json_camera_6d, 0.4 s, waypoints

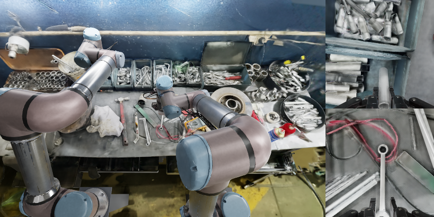R 2 20 1040, -2 45 89, -99 -11 3, 26. L -395 -212 1073, -18 47 86, 18 88 -44, 19. Camera 973, 2 -45 -89
{"right": {"position": [0.002, 0.020, 1.040], "rotation": [-0.113, 0.887, -0.448, -0.993, -0.109, 0.034], "gripper": 0.026}, "left": {"position": [-0.395, -0.212, 1.073], "rotation": [0.967, -0.072, 0.243, 0.176, 0.880, -0.441], "gripper": 0.019}}

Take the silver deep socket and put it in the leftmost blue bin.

{"right": {"position": [0.001, 0.030, 1.060], "rotation": [-0.115, 0.886, -0.448, -0.993, -0.112, 0.034], "gripper": 0.026}, "left": {"position": [-0.394, -0.197, 1.099], "rotation": [0.969, -0.081, 0.232, 0.178, 0.881, -0.439], "gripper": 0.000}}
